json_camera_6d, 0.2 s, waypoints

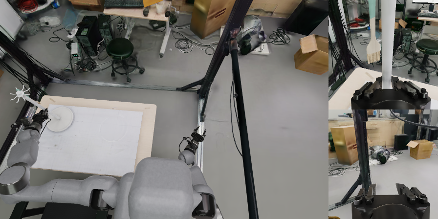R 286 138 1264, 49 -58 65, 85 49 -20, 44. L -836 -3 1186, -23 -56 80, 97 -23 11, 19. Camera 1287, 2 -41 -91
{"right": {"position": [0.286, 0.138, 1.264], "rotation": [0.200, -0.648, -0.735, 0.847, 0.492, -0.203], "gripper": 0.044}, "left": {"position": [-0.836, -0.003, 1.186], "rotation": [-0.123, -0.794, -0.595, 0.965, -0.234, 0.114], "gripper": 0.019}}

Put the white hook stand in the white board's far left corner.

{"right": {"position": [0.286, 0.138, 1.264], "rotation": [0.199, -0.648, -0.735, 0.847, 0.492, -0.204], "gripper": 0.044}, "left": {"position": [-0.844, 0.000, 1.188], "rotation": [-0.121, -0.792, -0.599, 0.963, -0.239, 0.122], "gripper": 0.000}}
